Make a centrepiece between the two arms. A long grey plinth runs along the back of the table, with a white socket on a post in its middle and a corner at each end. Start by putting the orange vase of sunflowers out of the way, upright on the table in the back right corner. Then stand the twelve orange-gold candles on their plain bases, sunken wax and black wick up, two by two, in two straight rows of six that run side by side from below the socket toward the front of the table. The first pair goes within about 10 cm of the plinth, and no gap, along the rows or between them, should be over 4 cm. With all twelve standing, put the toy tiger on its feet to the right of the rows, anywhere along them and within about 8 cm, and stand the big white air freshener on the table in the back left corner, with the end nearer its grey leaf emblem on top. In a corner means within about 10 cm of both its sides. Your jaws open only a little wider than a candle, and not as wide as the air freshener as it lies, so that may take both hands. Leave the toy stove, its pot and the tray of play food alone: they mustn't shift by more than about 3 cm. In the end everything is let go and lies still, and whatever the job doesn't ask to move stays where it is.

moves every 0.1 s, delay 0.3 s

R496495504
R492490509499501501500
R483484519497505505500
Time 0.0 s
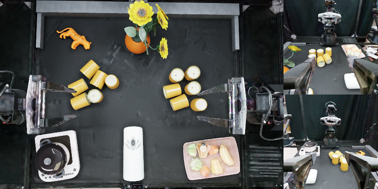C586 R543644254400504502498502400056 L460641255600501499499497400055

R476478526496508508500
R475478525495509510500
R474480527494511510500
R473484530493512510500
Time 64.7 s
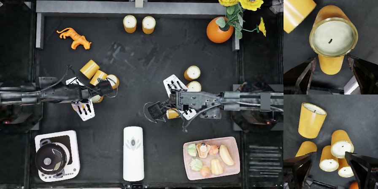C586 R546695263520597513558499419056 L450707259485599492539498408054

R516498471501478501500 L494505499
R517500470501478500500 L494505499
R516505471500478500500 L494505499
R514509474500479500500 L493505499
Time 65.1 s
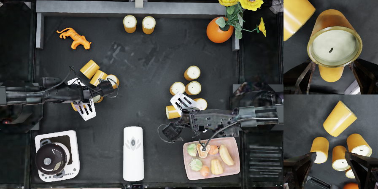C586 R553695253517597519577499436056 L450709259485599492540499408054

R507507483500486501500 L494504499
R503510489500488501500 L494504499
R501512493500489501500 L494504499
R501514493500489501500 L494504499
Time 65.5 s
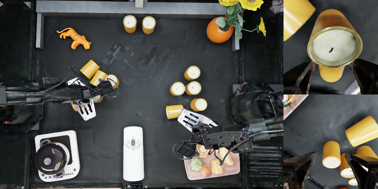C586 R559698244514596523590497456056 L450709259485599492540499408054

R500513494500490500500 L494504499
R499509495500493500500 L494505499
R498507496500496500500 L496503499
R498507497 L497502500
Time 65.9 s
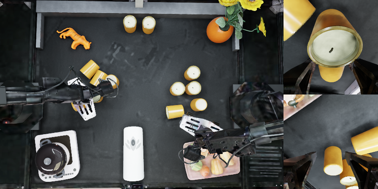C586 R560702243511596525594498467056 L450710259485599492540499408054

R498508498500497500500 L497502500
R498508498500497501500 L497502500
R498508497500496501500 L498502500
R498505497 L498502500
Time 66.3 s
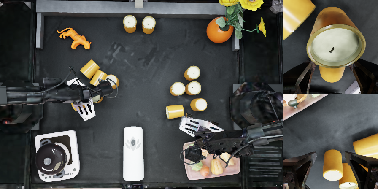C586 R560705243511596526595498470056 L449710259484598492539499408054

R498503497 L499502500500500501460
R499501498 L500501500500500500460
R499500498 L500500500500500500460
R498500498 L499500500500500500460
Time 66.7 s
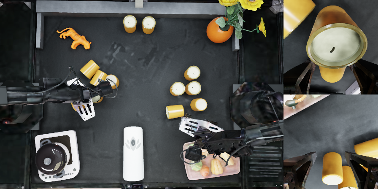C586 R560707243510596526596498472056 L449710259483598492539499408048

R498500498 L499500500500500500460
R498500498
R498500498
R498500498
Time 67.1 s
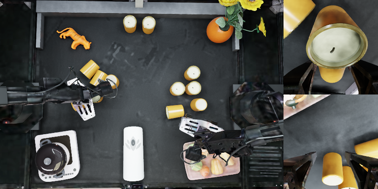C586 R560707242510596526596498473056 L449710259483598492539499408048

R498500498
R499500498
R498499499
R498499499
hold
R498499499
hold
hold
R498499499
R498499499
hold
R498499499
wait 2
R501501508 L500488500
R504504517 L500476500
R507506525 L504465502500499495490
R510507531 L509460504501499490490
R510506530 L512463506502499483490
R510506527 L512469507503499479490
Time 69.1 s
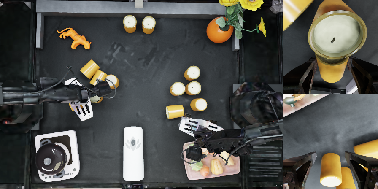C586 R560708245509596526597498475056 L447705259482598491539499408048

R509505522 L511474509503499477490
R509505519 L510476510503498477490
R508503513 L512476513504497477490
R506502508 L513477514504497477490
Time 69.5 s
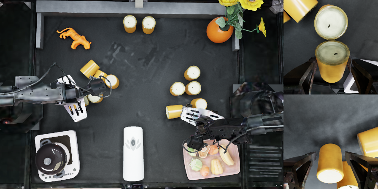C586 R562710254508596526597499474056 L450694260505600494537493408048

R506501505 L517478518505496477490
R506501504 L520479523505495477490
R506501504500501499460 L525482528506494478490
R505501504500501499460 L527484533507492479490
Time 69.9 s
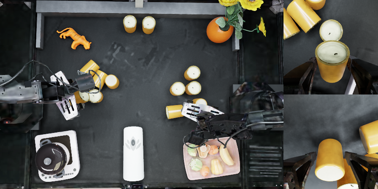C586 R563711256508596526597499474056 L453686264532595499537487408048

R505501504500502499460 L520490524505494486490
R505501504500502499460 L521492526506495488490
R505501504500502499460 L525494529507495487490
R505501504 L525495531507494487490
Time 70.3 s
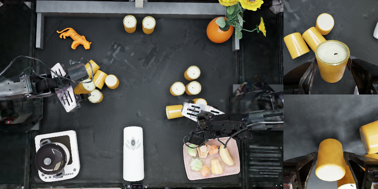C586 R563711256508596526597499475050 L460682272552585508541484410048

R505501504 L526496534507494488490
R505501504 L528497535508495488490
R504501503 L530497537508495488490
R503501502 L531495538509495487490
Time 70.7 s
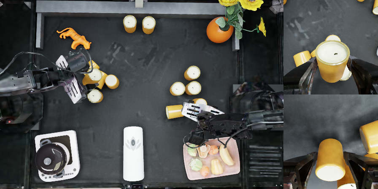C586 R563711256508596526597499474050 L468680281563575518543485411048

R503501501 L533494539509495487490
R503500500 L534492540510495486490
R502501500 L533494540510496487490
L533495540510496487490
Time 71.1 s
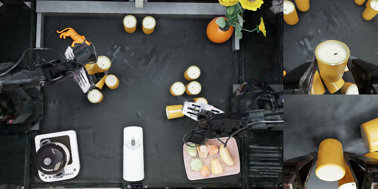C586 R564711257509596526596499473050 L476682292571565528546488412048

R502501501 L532496539511496487490
R502501501 L531500538511496488490
L530506537511496489490
R502501500 L526505532509497490490
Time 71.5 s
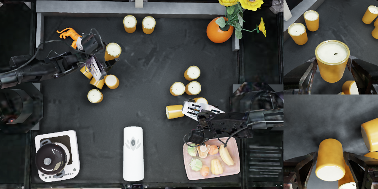C586 R564711257509596526596498473050 L485683304577552538548492413048

R502500500 L521512528509498492490
R502501501 L519518525509498493490
R502501501 L514514519507498495490
L511513515505499495490
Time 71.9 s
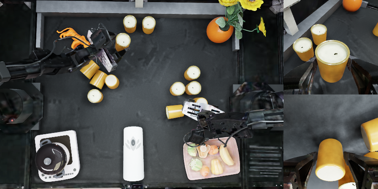C586 R564711257509596526596498473050 L493689313580541545550496414048

L509513513504499496490
L508511512504499496490
R502500500 L507509510503499497490
L506507508502499497490
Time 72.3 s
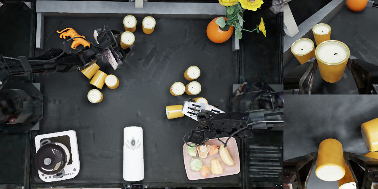C586 R564711257509596526596498473050 L496697317580536547551500414048

L505505508502499497490
L505502507502499497490
L504498507501499497490
L504497507501499497490
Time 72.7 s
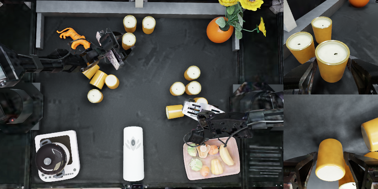C586 R564711257509596526596498473050 L496703318580536548551500414048

L504499507501499497490
L504500507501499497490
L504500507501499497490
L503499507
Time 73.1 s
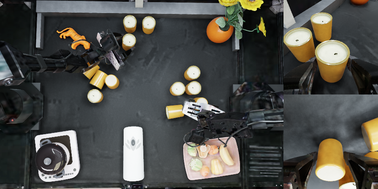C586 R564711257509596526596498473050 L497706318580536548551501414048

L502499506
L501499505
L501499505
L501499505
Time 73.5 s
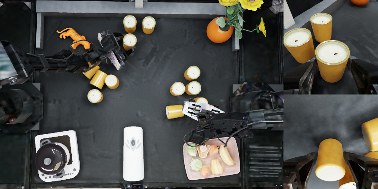C586 R564711257509596526596498473050 L497706318581534548551501414048

L501499506
L501499506
L500500505
L501499505
L501499506
L501499505
L500500505
L501499506
L501499506
L501499505
L501499505
L501499505
L501499505
L501498506
L501499505
L500499504
L500499504
L500499504
L500498504
L500499504
L500499504
L500499504
L500499503
L500499502
hold
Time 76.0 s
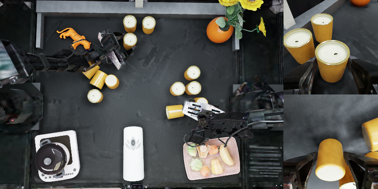C586 R564711257509596526596498473050 L498706319581533549551500414048

hold
hold
L500500500501500500514
L501499500501501500508
L501499500500500500507
